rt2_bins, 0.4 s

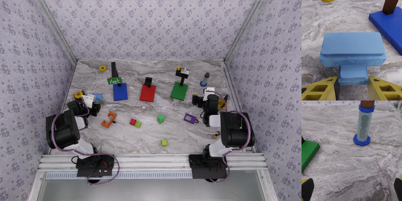R 379 -331 70, 89 -9 -45, -8 -100 4, 93. L 348 351 45, 84 -22 -50, -25 -97 -1, 31. Camera -169 -1 957, 50 0 -86, 0 -100 -1

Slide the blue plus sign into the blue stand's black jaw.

0 128 128 128 128 128 128 0 100 126 135 127 134 118 201
